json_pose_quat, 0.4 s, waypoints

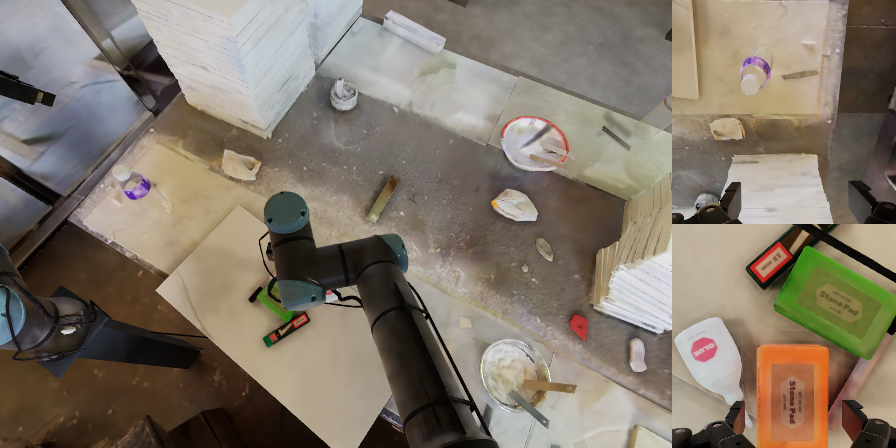R 420 56 55, 1 1 -100, -36 93 1, 82. L 379 562 413, 47 1 -88, -2 100 0, 87. Camera 226 -151 907, 36 20 -91, 49 -87 0
{"right": {"position": [0.420, 0.056, 0.055], "rotation": [0.007, -0.183, 0.983, 0.004], "gripper": 0.082}, "left": {"position": [0.379, 0.562, 0.413], "rotation": [0.244, -0.012, 0.970, 0.001], "gripper": 0.087}}

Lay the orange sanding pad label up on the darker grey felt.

{"right": {"position": [0.420, 0.056, 0.046], "rotation": [0.005, -0.185, 0.983, 0.003], "gripper": 0.042}}
